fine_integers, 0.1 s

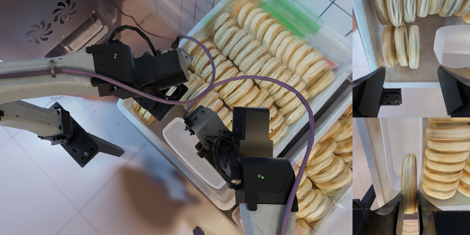R 244 -58 180, 2 35 -93, 100 -3 1, 18. L 239 168 151, 33 0 -94, 1 -100 0, 82. Camera 149 -7 795, 15 15 -98, 70 -72 0
24410,-5830,18014,-20615,-19997,-3909,1759,23871,16775,15134,-30941,-149,-5251,8167

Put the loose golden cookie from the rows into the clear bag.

23594,-6615,17928,-20593,-20136,-3378,1512,23870,16777,15134,-30940,-138,-5251,8234
